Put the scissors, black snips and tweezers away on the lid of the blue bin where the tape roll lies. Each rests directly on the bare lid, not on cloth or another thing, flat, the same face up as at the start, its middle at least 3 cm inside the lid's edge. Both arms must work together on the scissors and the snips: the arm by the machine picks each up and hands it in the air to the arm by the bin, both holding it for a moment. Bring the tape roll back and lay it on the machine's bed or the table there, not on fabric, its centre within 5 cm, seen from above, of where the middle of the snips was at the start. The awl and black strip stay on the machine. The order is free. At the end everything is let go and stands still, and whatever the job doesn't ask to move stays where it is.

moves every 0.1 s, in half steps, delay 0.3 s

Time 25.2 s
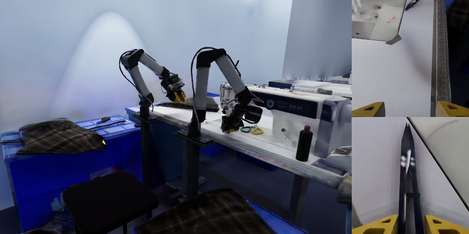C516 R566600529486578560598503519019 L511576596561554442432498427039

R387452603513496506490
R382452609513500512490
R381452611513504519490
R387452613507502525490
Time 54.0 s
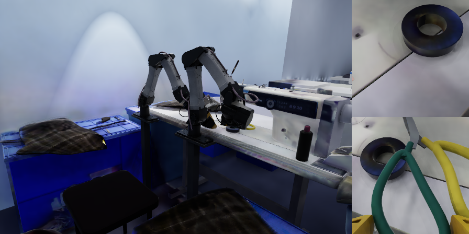C516 R572587515532561572591502458059 L550594548580559502499503400093

R394498593493428502490 L398448610501556511491
R382504582497436503490 L397452599501562511487
R372512576501442508490 L398450589499568507491
R381512566502454513490 L400450580499574504487
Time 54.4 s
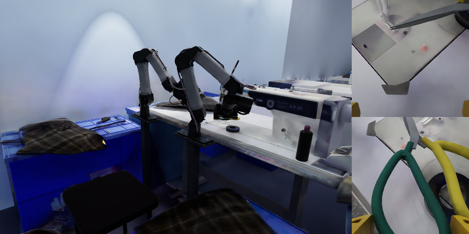C516 R560583533500566575600497502059 L536584575577564495491503400075

R393508560502464515490 L404444573497580500491
R409506558504474517490 L429424563495582488489
R414504558503480524490 L449412561497584473492
R426504557502490528490 L469434544502574467493
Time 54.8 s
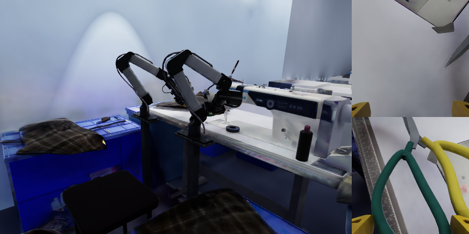C516 R542583546478567571593492537059 L515581600559578481475496403059

R435506555499500531490 L485452538509562463500
R442508550495506533490 L500466516512546465500
R445512547491508535490 L509476502511530470500
R453516550489510533490 L511480491504518477500
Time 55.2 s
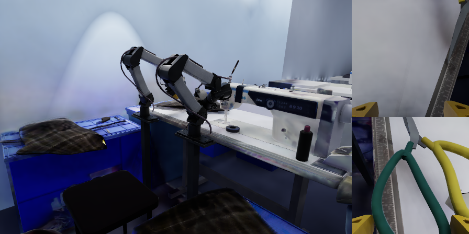C516 R533581558469562572585485550059 L505573611550576459450487414049

R461520553488512529490 L508484491500510484500
R467526556486514528490 L508484491498506487500
R471530557483516525490 L508486491496504489500
R474532560484516524490 L507488493497502492500
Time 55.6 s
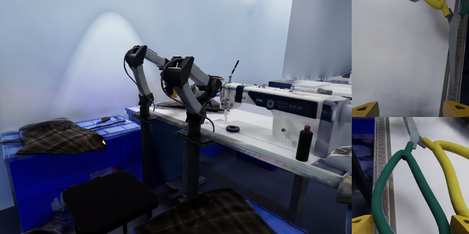C516 R526577570462553576585487552059 L506572613552574458439497421049

R476530564487516521490 L504490496497500495500
R487532539484516515490 L503494497
R497528513484514510490 L501496499
R507518504489512504490
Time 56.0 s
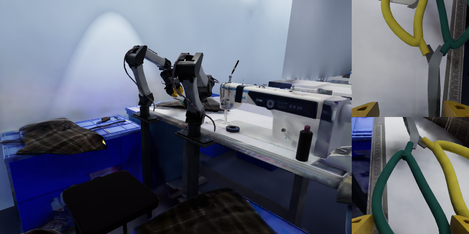C516 R521577583458548577586493551059 L506571612554572456438499422049

R506514502493508502490
R504512501494506500490
R504512501496504499490
R503510500
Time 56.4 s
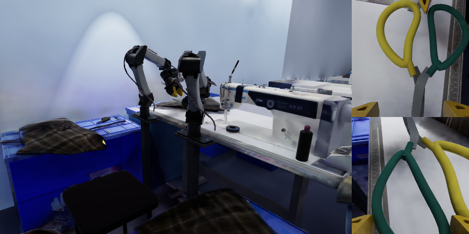C516 R520579585459550576588500547059 L507570612555571455438499422049

R503508500
R500504500
hold
hold
